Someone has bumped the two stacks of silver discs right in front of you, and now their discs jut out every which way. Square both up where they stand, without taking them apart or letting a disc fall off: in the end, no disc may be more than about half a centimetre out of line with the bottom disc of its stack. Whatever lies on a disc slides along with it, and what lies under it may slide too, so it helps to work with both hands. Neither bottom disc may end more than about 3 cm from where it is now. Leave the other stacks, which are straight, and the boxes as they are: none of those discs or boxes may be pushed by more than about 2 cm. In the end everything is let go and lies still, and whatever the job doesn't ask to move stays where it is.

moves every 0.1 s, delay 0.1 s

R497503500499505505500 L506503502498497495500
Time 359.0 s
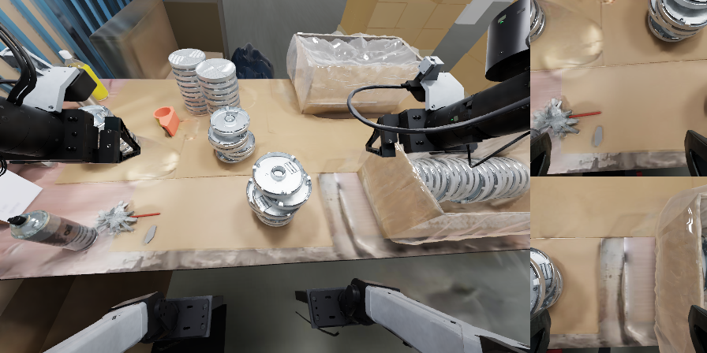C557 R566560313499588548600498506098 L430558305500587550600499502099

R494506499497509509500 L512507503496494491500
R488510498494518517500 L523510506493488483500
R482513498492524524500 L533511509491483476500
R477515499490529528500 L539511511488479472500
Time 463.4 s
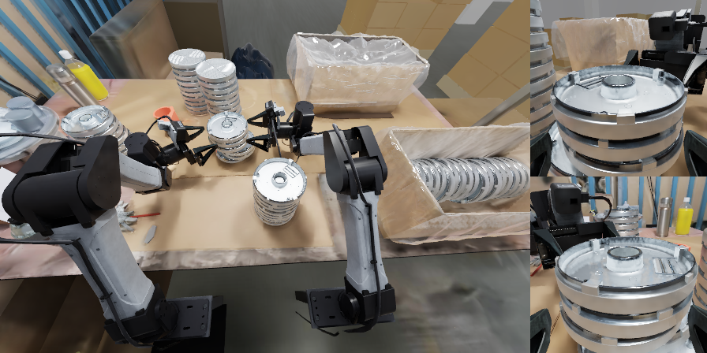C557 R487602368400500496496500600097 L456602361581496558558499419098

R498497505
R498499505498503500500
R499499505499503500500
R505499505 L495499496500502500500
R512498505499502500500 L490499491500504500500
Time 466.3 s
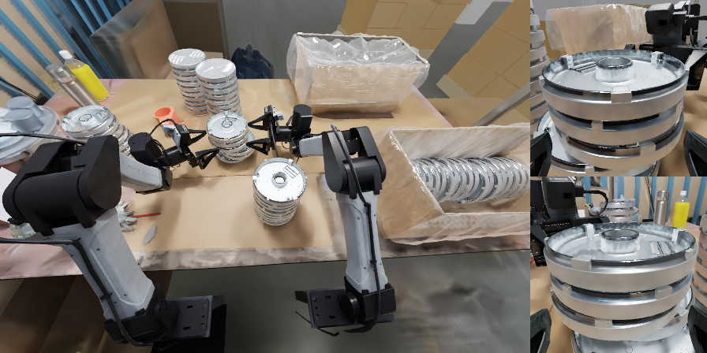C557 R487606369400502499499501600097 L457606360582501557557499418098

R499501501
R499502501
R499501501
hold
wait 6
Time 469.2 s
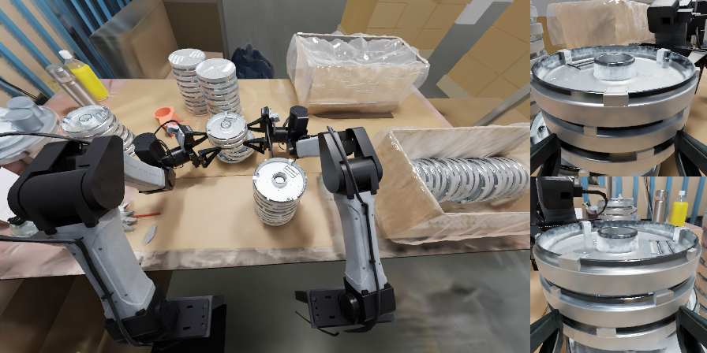C557 R484607369400502500500499600080 L459608361581502559559498419084

R512497501499498500500 L489498495501502500500
R516508500499498499519 L480498494501501500517
R519517500500497499519 L474498493501501500518
R510514499502498499510 L477508495500500501509
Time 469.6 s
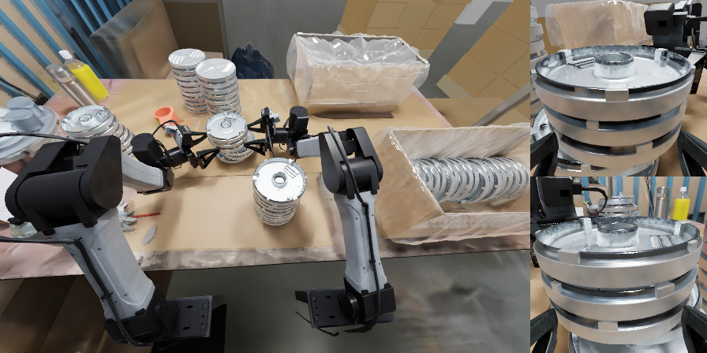C557 R486610368400503499499502600097 L455608360581502558558498419097

R499508499 L487519496500501502500
R495499498 L502517501500501503500
R498496500 L509509505501499502500
R499496500 L508498506504499502500
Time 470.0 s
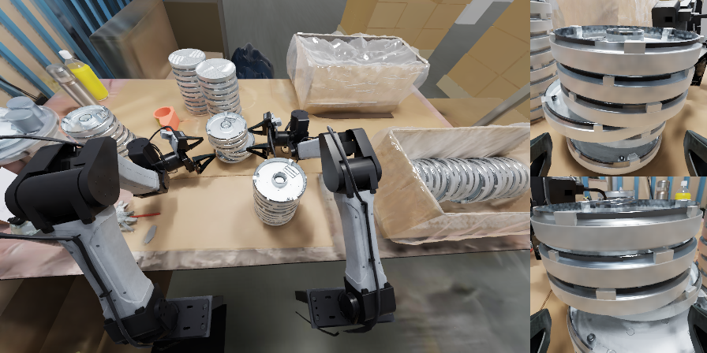C557 R486613368400504499499502600097 L453613359581505558559495419097

R500496501 L505496505503499502500
R500496501 L502497504
R500496501 L500497504
R500496501 L500496503503499501500
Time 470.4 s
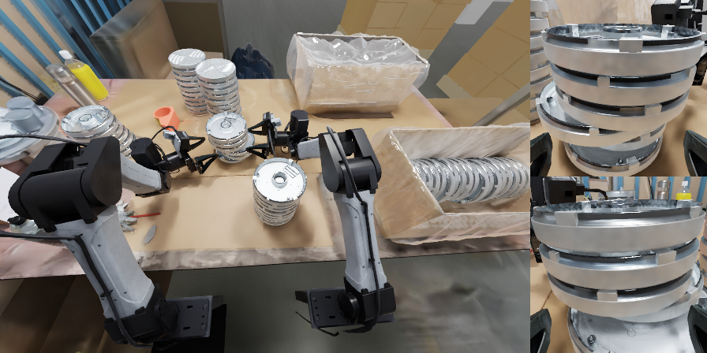C557 R486613368400504499499502600097 L454614360581505559559496419097

R500496501 L500495503503499501500
R500496501 L500496503
R500496501 L501496503
R500496501 L501496503
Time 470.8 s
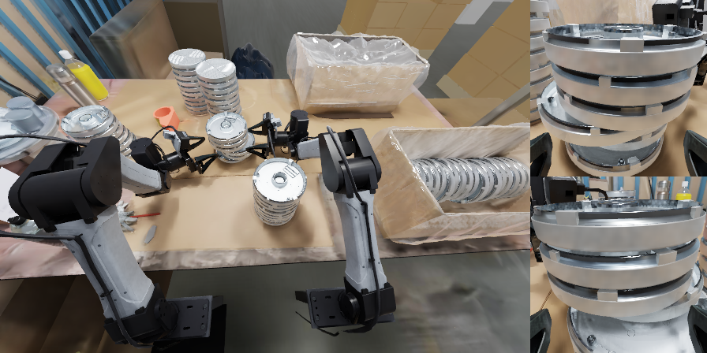C557 R486613368400504499499501600097 L454614360581505559559496420097

R500496501 L501496502
R500496501 L501496502
R500497500 L501496502
R500497500 L501496502
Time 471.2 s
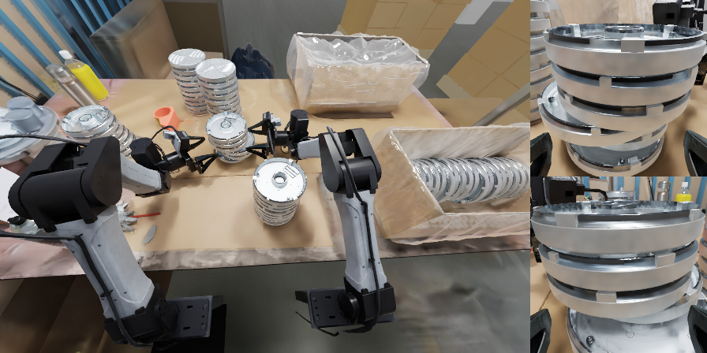C557 R486613368400504499499500600097 L454614360580505559559496420097

R500498500 L501496502
R500498500 L501497502
R500498500 L501497502
R500497500 L500498501
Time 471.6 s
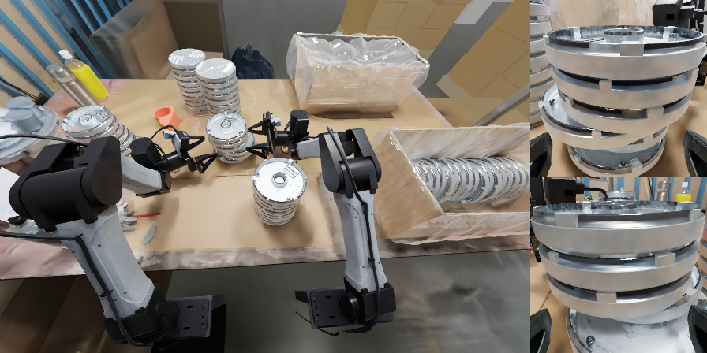C557 R486613368400504499499500600097 L454613360580504559560498420097

R500497500 L500498501
R500498500 L500498501
R500498500 L500498501
R500498500 L500498501
R500498500 L500498501
L500498501
L500498501
L500498501
L500498501
hold
R495500500499501500500 L504499504500498500500
R489501501499502499500 L508499508500497500500
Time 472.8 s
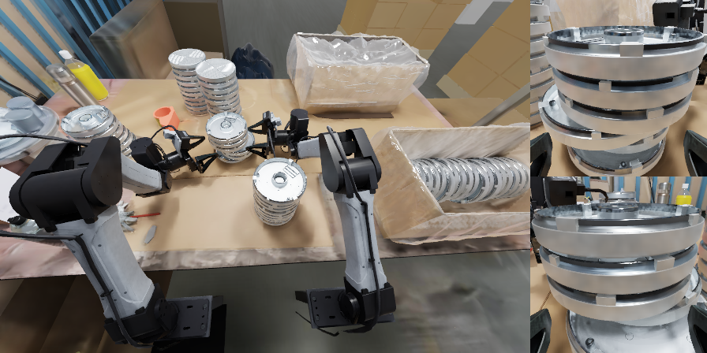C557 R486612368400504499499500600097 L454613360580504560560498420097

R486501500 L510499508500497500500
R485500500 L510500507
R491500501500502500500 L504500504
R493500499 L503500501499500500500
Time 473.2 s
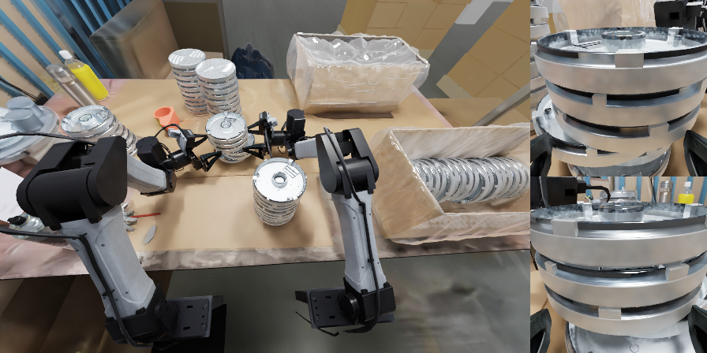C557 R483612368400504499499500600097 L457613362578505562562500421097

R491500500 L504500501499500499500
R489501501499503499500 L505499503499499500500
R488501503499504499493 L504500505499498500491
R488501505500505499493 L503499506499497500491
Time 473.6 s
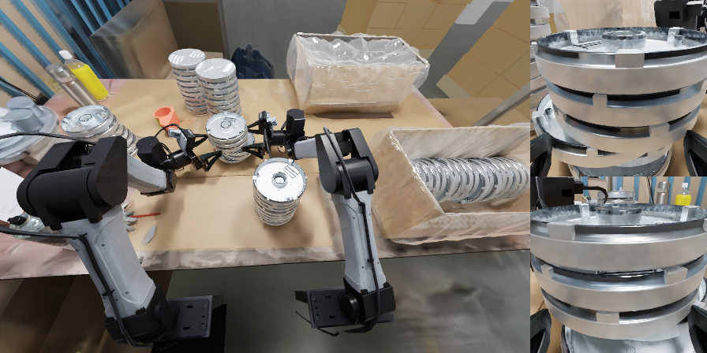C557 R483612369400505501501499600095 L457613363578505563563500422094

R488500505499505499488 L502499506499497499486
R488501504499505500491 L502499506499497499490
R480500492499499500487 L511498501500502499485
R471500480498493500490 L521497496500507499490
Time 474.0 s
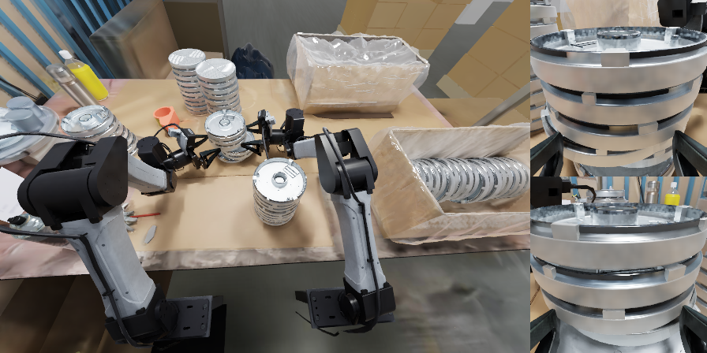C557 R482612372400505507507499600081 L456613364576505565565500424076

R473501478498492500494 L521498495500507499495
R474500477499491501500 L520498495500507499500
R475500477499491501491 L519498495500507499493
R475501477498491500491 L519498495500507499493
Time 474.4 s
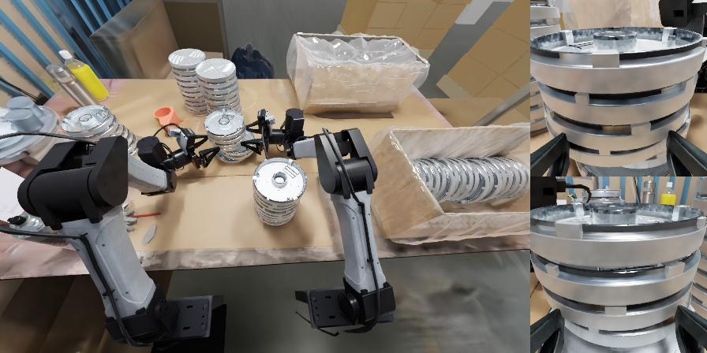C557 R482612372400505508508499600077 L456613364575505566566501425070

R476501476498490500483 L518499494499508499486
R477501476498490501488 L518499492499509499489
R484501481498492501494 L513499493499507499493
R489502487498495500500 L506500495499505499500
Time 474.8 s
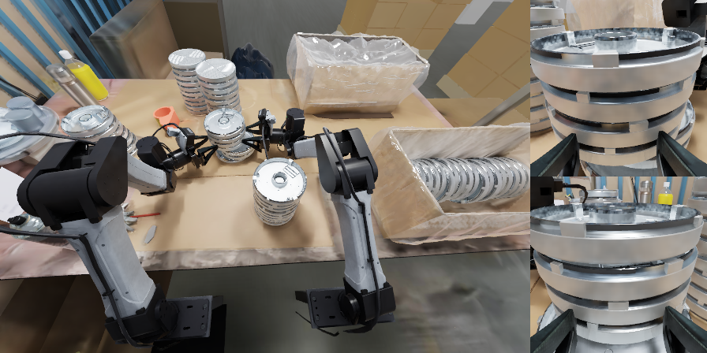C557 R483612373401505509509499600062 L455612364574504567567501426057

R500502493499497500500 L497501495498503499500
R511502499499499500500 L487502494498502499500
R530502499499496501537 L486511493498503500540
R548502498499494502537 L488521492497504501540
